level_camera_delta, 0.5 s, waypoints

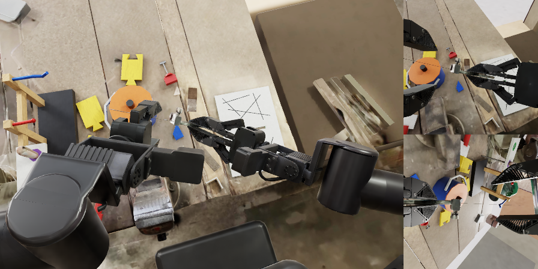R -14 744 213, -81 38 46, 28 -44 85, 8. L -97 649 187, 14 86 50, -12 51 -85, 60. Camera 890, 0 97 25, 100 0 0

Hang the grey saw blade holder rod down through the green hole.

R486489500508492502492 L516500505500510506501
